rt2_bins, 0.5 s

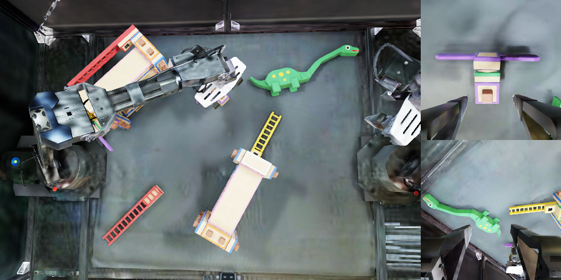R 124 -312 258, 20 26 -95, -78 62 1, 53. L 212 15 51, 0 -2 -100, 71 -70 2, 52. Camera -6 5 862, 10 6 -99, 0 -100 -6

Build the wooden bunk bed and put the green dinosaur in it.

0 128 128 128 128 128 128 30 128 128 120 128 128 128 31
